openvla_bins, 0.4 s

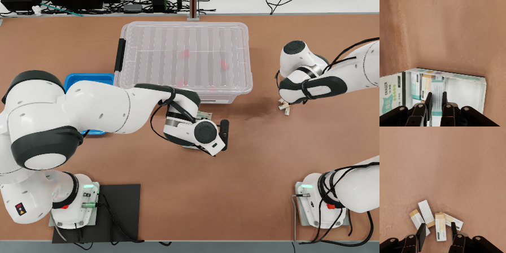R 472 -129 1075, 33 41 85, 16 86 -48, 42. L 59 32 1030, 4 5 100, -8 100 -4, 18. Camera 1040, -1 -35 -94

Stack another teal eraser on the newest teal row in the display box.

129 130 129 134 125 129 99 129 128 129 129 128 128 1
